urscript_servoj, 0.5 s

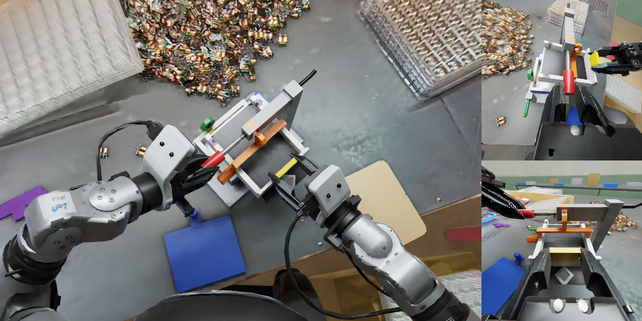R joints -4 -50 24 -32 41 11 3, 269 -62 133, 70 67 -24, 69 -72 0, 40. L joints -31 54 -3 -37 -88 70 14, 265 52 159, 49 -67 -55, -72 -67 16, 16. Camera 107 3 718, 28 0 -96, 2 -100 0
servoj([-0.0782, -0.8683, 0.4268, -0.5547, 0.7135, 0.1922, 0.0583]) # right
rq_move(127) # right
servoj([-0.5441, 0.9375, -0.0587, -0.6421, -1.5355, 1.2278, 0.2506]) # left
rq_move(205) # left

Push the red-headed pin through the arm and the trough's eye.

servoj([-0.1058, -0.8536, 0.4364, -0.5481, 0.7182, 0.2133, 0.0499]) # right
rq_move(255) # right
servoj([-0.5441, 0.9368, -0.0582, -0.6417, -1.5374, 1.2277, 0.2506]) # left
rq_move(255) # left
